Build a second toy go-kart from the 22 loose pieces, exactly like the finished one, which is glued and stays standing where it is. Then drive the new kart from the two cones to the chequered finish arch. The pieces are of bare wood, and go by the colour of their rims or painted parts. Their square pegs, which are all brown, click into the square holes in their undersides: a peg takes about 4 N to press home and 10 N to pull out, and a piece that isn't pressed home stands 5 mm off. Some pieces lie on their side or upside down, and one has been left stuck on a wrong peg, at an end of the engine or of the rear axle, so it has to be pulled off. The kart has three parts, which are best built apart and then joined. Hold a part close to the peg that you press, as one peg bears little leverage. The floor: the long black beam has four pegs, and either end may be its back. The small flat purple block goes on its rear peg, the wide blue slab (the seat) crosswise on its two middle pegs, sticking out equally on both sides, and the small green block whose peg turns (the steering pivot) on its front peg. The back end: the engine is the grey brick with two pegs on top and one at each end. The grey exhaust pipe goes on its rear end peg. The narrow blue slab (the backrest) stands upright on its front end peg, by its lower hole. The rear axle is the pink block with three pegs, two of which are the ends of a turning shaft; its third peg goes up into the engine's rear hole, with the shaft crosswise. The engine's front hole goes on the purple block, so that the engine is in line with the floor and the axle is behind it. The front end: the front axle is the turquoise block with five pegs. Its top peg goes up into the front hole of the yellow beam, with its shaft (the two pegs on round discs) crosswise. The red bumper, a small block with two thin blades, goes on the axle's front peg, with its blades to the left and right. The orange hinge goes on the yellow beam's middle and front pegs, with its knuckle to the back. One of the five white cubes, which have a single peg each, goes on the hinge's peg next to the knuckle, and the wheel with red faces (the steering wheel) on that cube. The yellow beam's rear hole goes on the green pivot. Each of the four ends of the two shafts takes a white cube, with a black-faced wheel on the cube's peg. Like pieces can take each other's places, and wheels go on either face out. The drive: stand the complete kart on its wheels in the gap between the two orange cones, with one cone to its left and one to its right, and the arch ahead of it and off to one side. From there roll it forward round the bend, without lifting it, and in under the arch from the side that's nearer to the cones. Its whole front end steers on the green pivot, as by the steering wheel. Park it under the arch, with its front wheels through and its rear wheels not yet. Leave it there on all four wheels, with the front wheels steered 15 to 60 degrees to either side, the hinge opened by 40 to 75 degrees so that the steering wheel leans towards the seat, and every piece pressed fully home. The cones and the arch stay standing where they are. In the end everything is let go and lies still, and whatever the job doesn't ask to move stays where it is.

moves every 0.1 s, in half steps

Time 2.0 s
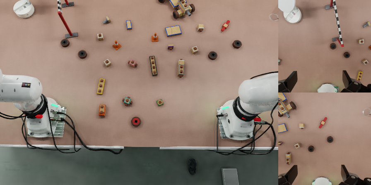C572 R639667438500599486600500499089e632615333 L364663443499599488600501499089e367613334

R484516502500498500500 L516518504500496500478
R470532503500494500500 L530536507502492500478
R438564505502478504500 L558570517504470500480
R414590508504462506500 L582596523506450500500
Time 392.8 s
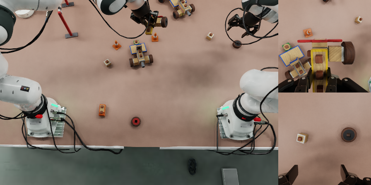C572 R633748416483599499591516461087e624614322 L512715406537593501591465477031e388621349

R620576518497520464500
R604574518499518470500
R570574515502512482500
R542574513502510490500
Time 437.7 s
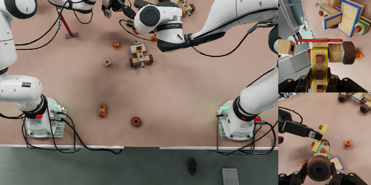C572 R497725410490587549597520484052e607622341 L499740434579537451489587549031e380654388

R508498502498460476490
R508498500498460476490
R510498500498462476490
R510498500498462476490
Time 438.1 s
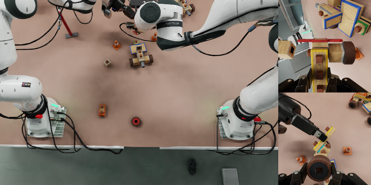C572 R498725411490587547599508507052e608622342 L499740434579537451489587549031e380654388

R510498500498462476490
R510498502498460476490
R510498502498460474490
R510498502498460474490
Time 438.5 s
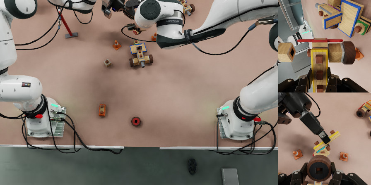C572 R498724412490588546596495529052e608622343 L499740434579537451489587549031e380654388

R510498500498462474490
R508500498496474482490
R506502496496488490490
R506506498496496496490
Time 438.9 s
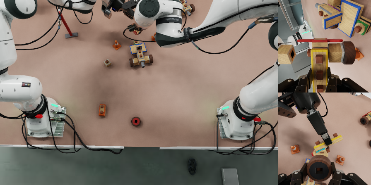C572 R499724413491589545590488542052e608623344 L499740434579537451489587549031e380654388

R506510498
R506512500
R504514502
R504516506
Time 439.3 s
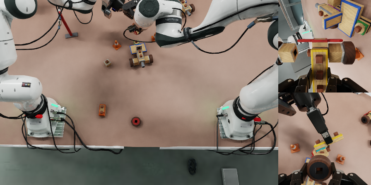C572 R499726413491589544590488543052e608623345 L499740434579537451489587549031e380654388

R502516510
R502514512
R502514514
R502512514
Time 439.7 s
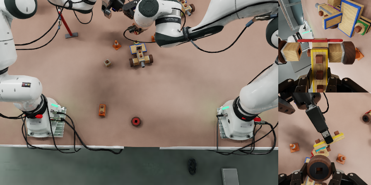C572 R499728413492590543590488543052e607624347 L499740434579537451489587549031e380654388

R502510514
R500508512
R500506510
R500504508
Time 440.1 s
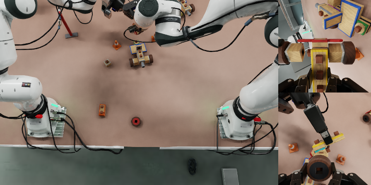C572 R499730415492590543589488543052e607625348 L499740434579537451489587549031e380654388

R500502506
R500500504
R500500504
hold
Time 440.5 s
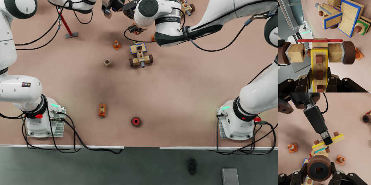C572 R499730415492590543589487543052e607625348 L499740434579537451489587549031e380654388

hold
hold
hold
hold
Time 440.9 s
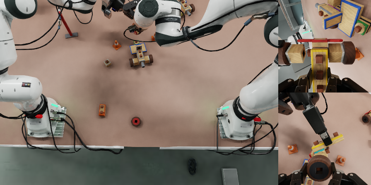C572 R499730415492589544590487542052e607625348 L499740434579537451489587549031e380654388

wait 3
R500502502
R498502502
R498504502
hold
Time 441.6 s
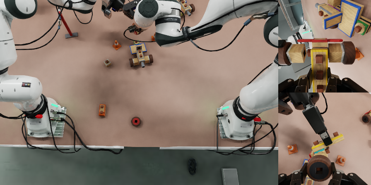C572 R499730415492589544590487542052e607625348 L499740434579537451489587549031e380654388

hold
R498500502
R498500502
hold
R498500502
R498502502
hold
R498502502
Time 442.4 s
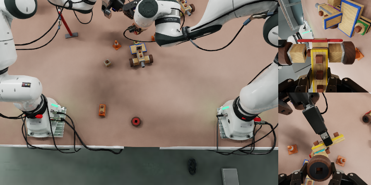C572 R499731416492589544590488542052e607625349 L499740434579537451489587549031e380654388

R500502502
hold
R500502502
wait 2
R500502500
hold
R500502502
hold
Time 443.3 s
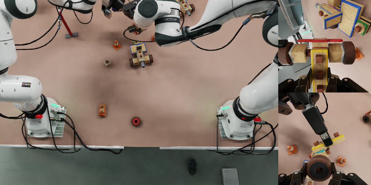C572 R498731416492589544590487542052e607626349 L499740434579537451489587549031e380654388

R500502502
hold
R500502500
R500502500
R500502502
hold
R500502502
R500504502
R500504502
R500506504
R500506504
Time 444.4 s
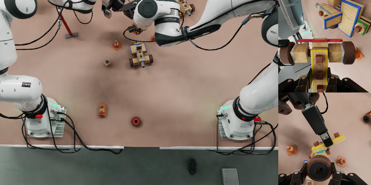C572 R498732417492589544590487542052e606626350 L499740434579537451489587549031e380654388

R500506504
R500504502
hold
hold
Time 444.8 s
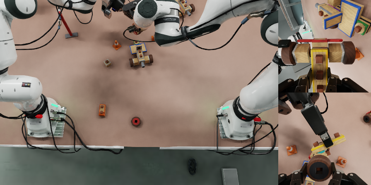C572 R498733417492589544590487542052e606627351 L499740434579537451489587549031e380654388

R502506502 L502496498
R504512504 L506492494
R506516504498502498490 L506486492498500498490
R508520506 L508482490
R508520506 L510482490
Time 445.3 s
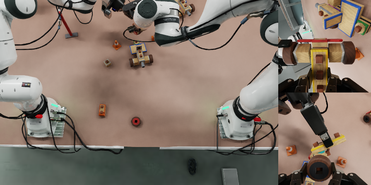C572 R498733417492589544590487542052e606627351 L499740434579537451489587549031e380654388

R510524506 L510478488
R510526508 L512474486496502498490
R510526508 L510474486
R510528506496500498490 L512470482496502498490
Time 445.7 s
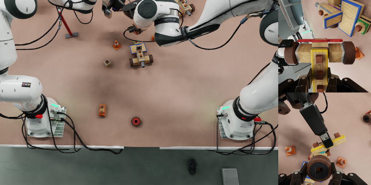C572 R498734418492589544590487542052e606627351 L499740434579537452489587549031e380654388

R510528506 L512470482496502498490
R510528506 L512470482494502498490
R510528506 L512470482494502498490
R510528506 L512470482494502496490
R510528506 L512470482494502496490
R510528506 L512470482494502496490
R510528506 L510470482494502496490
R510528506 L510470482494502498490
R508522504 L508480486496502498490
R506516504 L504488490
R506516504 L504488492
R504512502498500498490 L500494494498500500490
R502510502 L498500498
R500506500 L496504500
R500506500 L496504500
R500502500498500500490 L494510504500500500490
R498500500 L492514506502498502490
L492516506
R498498498 L490518508
R498496498500500500490 L490520508
R498496498 L490520508
R498496498 L490520508
R498496498 L490520508
R498496498 L490520508
R498496498 L490520508
R498496498 L490520508
R498496498 L490518508
R498494498 L490516508
R498492498 L492514508
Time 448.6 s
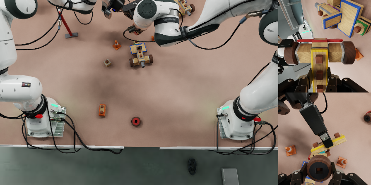C572 R498735418492590544590488542052e605628352 L499741434579537452489587548031e380654388

R500492498 L492514508
R500492498 L492512508
R500492498 L494512508
R502494500 L498504504
R504498500 L502494500502500500490
R504498500500500500514 L502494500
R504498500500500500514 L502496500
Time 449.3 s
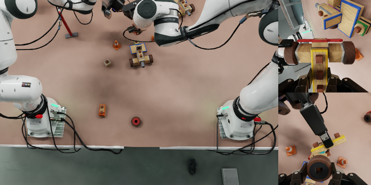C572 R498734418492590544590488542054e605628352 L499741434579537452489587548031e380654388

R504498500500500500514 L502496500
R504498500500500500510 L502494500
R510506500 L506492496
R514512500 L508488494
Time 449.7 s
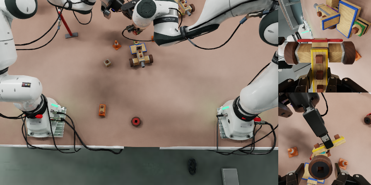C572 R496732418491589545590488542066e605627351 L498742434579537452488587548031e380654388

R514514500 L508488494
R514514500 L508488496
R512512500 L506490498
R508508500 L502492500
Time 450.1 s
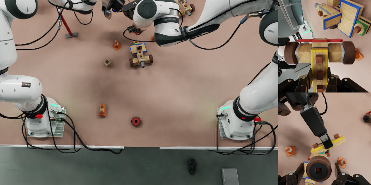C572 R498734418492589544590487542066e606627351 L499741434579537452489587548031e380654388

L500494502
L498494502
R496498498 L498496502
R498482490 L498496500
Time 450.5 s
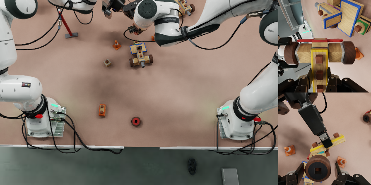C572 R499734418493590544590487541066e606627351 L499741434579537452489587549031e380654388

R500464482
R509442468498494500500
R523426456496488500500
R549438451494474500510 L496502498
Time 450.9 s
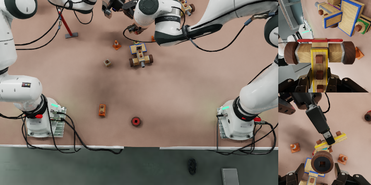C572 R498728413490591540589491545066e608624346 L500740434580537452489587549031e380654388

R569456453492462502510 L496502498
R581482463494456502509 L496502498
R585498470496456502500
R578506477498458504500
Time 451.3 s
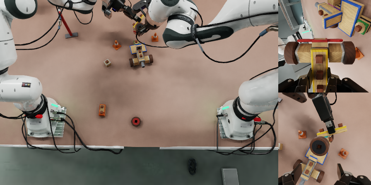C572 R508725407479593529577498563075e614617333 L499740434580537452489587549031e380654388

R568506477500460504500
R560510483500460506500
R554514487502460508500
R550522493502458510500
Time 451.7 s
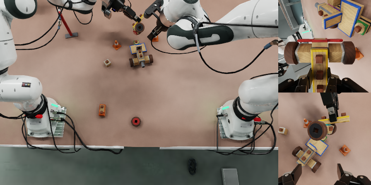C572 R518729404470593520563504578075e615615322 L499740434580537452489587549031e380653388

R546530493500454512500
R534540495500452516500
R524546502500450518500
R512554508500450520500
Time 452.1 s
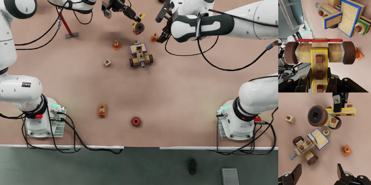C572 R526735405459590512543508590075e616615322 L499740434579537452489587549031e380653387

R500564512498448522500
R486578520498444526500
R476586524497442528500
R459588539497438534500
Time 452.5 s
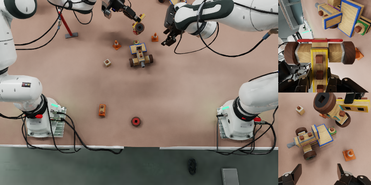C572 R530746406449586501516509598075e616617334 L499740434579537452489587549031e380653387

R443588551499438540500
R431584555499444544500
R425582553499450544500
R419574537499464536500
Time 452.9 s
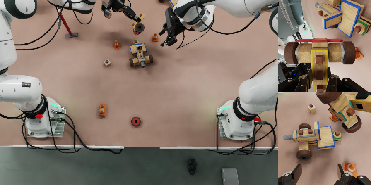C572 R526759413437577486488508599075e618626355 L499740434579537452489587549031e380653387

R416566524498476526500
R424548507498484518500
R434532501500490510500
R450516499502494506500e478528524
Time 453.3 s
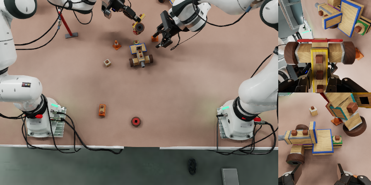C572 R519766414433571481481508598075e619635367 L499740434579537452489587549031e380653387

R462506499502494504500
R472502501502496504500
R478502502
R482504504
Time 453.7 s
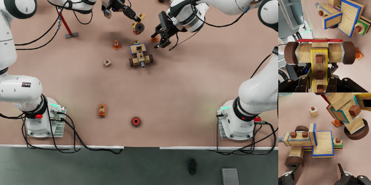C572 R517767414433571481480507598075e617636368 L499740434579537452489587549031e380653387

R482504504
R482504502
R484504500
R490504500
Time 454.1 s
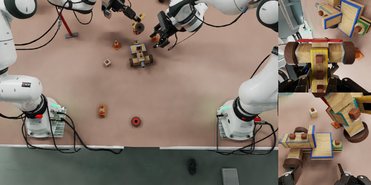C572 R516767414432571481479507598075e616636368 L499740434579537452489587549031e380653387

R496504500
hold
hold
hold
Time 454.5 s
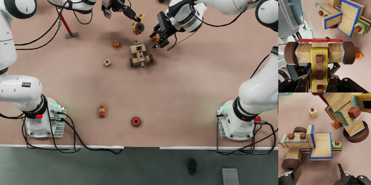C572 R515767415432570480479507598075e616637369 L499740434579537452489587549031e380653387

R500496498
R500496498
R500496498
R502496498
R502496498
R502496498
R502496498
R502496498
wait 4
R490502496 L488506512508504500490
R476508494 L476512524518508500490
R464514493 L465516535540518501490
R456522493500498498500 L459520541560528501490
R454532495 L461518541574538503490
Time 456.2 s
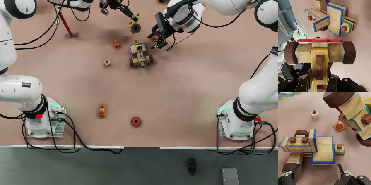C572 R512767413431570479477506597075e615638369 L494743438576545453493577563031e380652387

R456542499 L465516539582542503490
R464548501 L469516537584548504490
R468550505 L469518533584554506490
R472548507 L467520533580558509490
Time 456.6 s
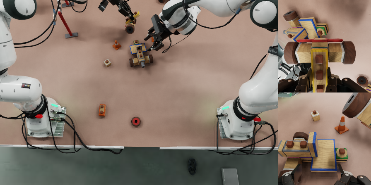C572 R507770411431570478476507597075e613641371 L490744443565564459510546588031e382648384

R474544506 L467520535576562509490
R476542506 L465520537572566511490
R478540506 L465520539570568511490
R480538506 L465520541566572513490
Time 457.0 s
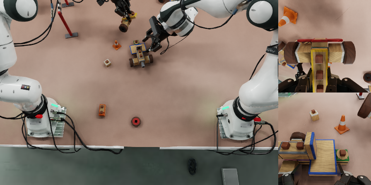C572 R504772410431569478477507597075e611643373 L485747446549581467537515592031e386645381

R482536506 L467520543564574515490
R486532506 L467518543560576517490
R488530506 L467518545556578519490
R492528508 L467516545552582521490
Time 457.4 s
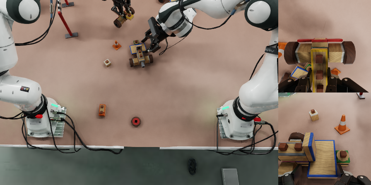C572 R503774410431569478477507597075e610645374 L480749450530592477568496573031e389644379

R492526508 L467516547548582523490
R494526508 L467514545540578523490
R494526508 L467514545534572523490
R494524504 L465514545526564522490
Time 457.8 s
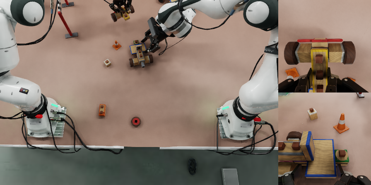C572 R503775411432570479478507597075e610645375 L476751455514598488590493543031e392644377

R496518502 L461516547520556522490
R498510502500502498460 L463516545514542516490
R500502502500500498460 L467518545510530512490
R502496502500500500460 L479518536506520508490
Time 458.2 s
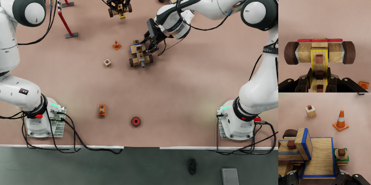C572 R502778411432571480478507597064e609647376 L470752458506600493596497527031e393644377

R502496500500500500460 L487516528504514506490
R502496500500500500460 L496516524502512506490
R502496500500500500460 L498514522502510504490
R502496500 L500514522502510504490
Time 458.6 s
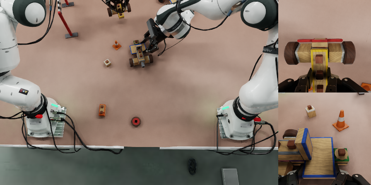C572 R502778411432571480478507597064e609647376 L469752459504600493597498526031e393644377

R502496500 L500516522502510504490
R502496500 L502514518502508502490
R502496500 L506512512
R502496500 L504506506
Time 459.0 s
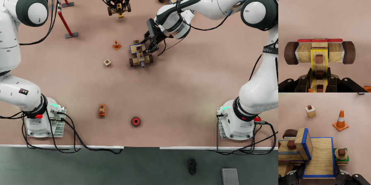C572 R502778411432571480478507597064e609647376 L469754462503600494598499522031e394647379

R502496500
R502496500 L502494498
R502496500 L500492496
R502496500 L498494496
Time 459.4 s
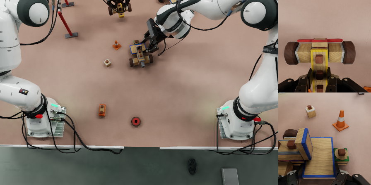C572 R502778411432571480478507597064e609647376 L470754462503600494598498522031e394647379

R502496500 L496496496
R502496498 L496498496
R502496498 L496498496
R500496496 L496498496
R500496496 L496498496
R500496496 L496498496
R500496496 L496498496
R500496496 L496498496
R500496496 L496498496
R502498496 L496498496
R502500496 L496498496
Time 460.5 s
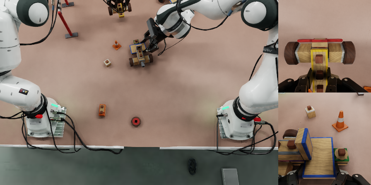C572 R502777412432571480478507597064e609647375 L470754462503600494598498522031e394647379

R502500496 L498498496
hold
hold
hold
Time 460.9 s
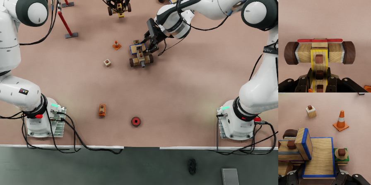C572 R502777411432571480478507597064e609647375 L469754461503600494598499521031e394647379

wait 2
R500496500504500502490
R500494500508500502490
R500492502512500502490
R500492502514500504490
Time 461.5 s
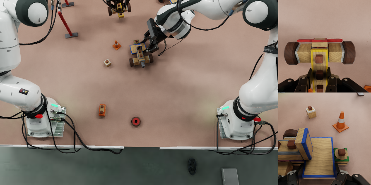C572 R502776411432571482478504598064e610646375 L469754461503600494598499521031e394647379

R500492502516500504490
R502490502518500506490
R502494502514500504490
R502496502508500502490
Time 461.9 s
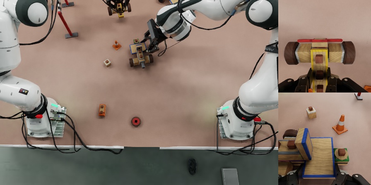C572 R502775411431571486478498598064e611646375 L469754461503600494598499522031e394647379

hold
R500500504
R500500504
R500502504
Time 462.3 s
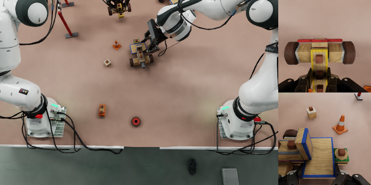C572 R502775411431571486478497598064e611645375 L469754462503600494598498522031e394647379

R500502504
hold
hold
hold
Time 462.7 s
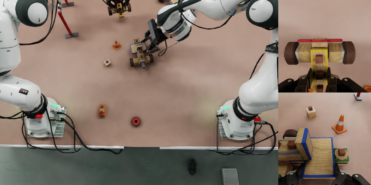C572 R502775411431571487478496598064e611645375 L469754462503600494598498522031e394647379

hold
L512500486
L523498470
L539496447
L549490429502500502490
